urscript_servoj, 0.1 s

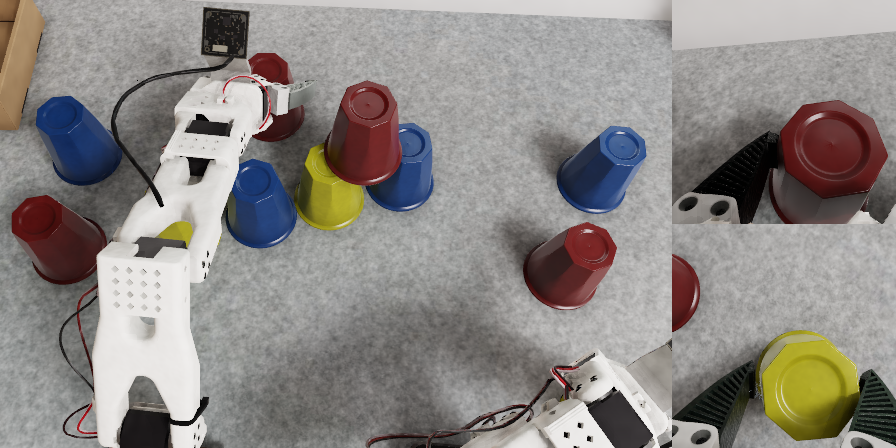R joints 55 -72 74 59 -85, 66 -241 55, 27 -40 -87, -84 -55 -1, 57. L joints -1 45 -20 8 -87, 381 71 55, 83 -8 -55, -9 -100 1, 71. Camera -7 -4 559, 41 -1 -91, 1 -100 2
servoj([0.9607, -1.2588, 1.2969, 1.0315, -1.4834]) # right
rq_move(124) # right
servoj([-0.0184, 0.7856, -0.3575, 0.1477, -1.5196]) # left
rq_move(91) # left

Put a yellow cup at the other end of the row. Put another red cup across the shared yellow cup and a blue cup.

servoj([0.9607, -1.2532, 1.2954, 1.0271, -1.4833]) # right
rq_move(218) # right
servoj([-0.0132, 0.8075, -0.3807, 0.1508, -1.5255]) # left
rq_move(184) # left
